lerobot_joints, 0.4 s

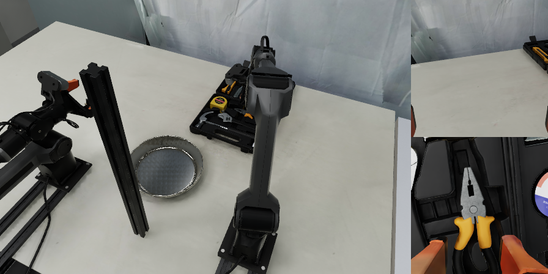R joints 16 126 -100 4 57 -62, 461 -144 75, 16 9 -98, 96 -23 14, 40. L joints -4 2 -1 1 12 2, 164 276 209, 97 -15 -18, -16 -98 -7, 100. Camera -360 -310 797, 62 25 -74, 39 -92 2
{"right_j1.pos": 15.5, "right_j2.pos": 126.4, "right_j3.pos": -99.8, "right_j4.pos": 3.9, "right_j5.pos": 57.1, "right_j6.pos": -62.0, "right_grip.pos": 40, "left_j1.pos": -3.7, "left_j2.pos": 1.6, "left_j3.pos": -0.7, "left_j4.pos": 0.9, "left_j5.pos": 12.4, "left_j6.pos": 2.3, "left_grip.pos": 100}

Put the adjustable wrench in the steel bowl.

{"right_j1.pos": 17.5, "right_j2.pos": 126.6, "right_j3.pos": -97.6, "right_j4.pos": 6.8, "right_j5.pos": 62.3, "right_j6.pos": -68.0, "right_grip.pos": 40, "left_j1.pos": -3.7, "left_j2.pos": 1.6, "left_j3.pos": -0.7, "left_j4.pos": 0.9, "left_j5.pos": 12.4, "left_j6.pos": 2.3, "left_grip.pos": 100}
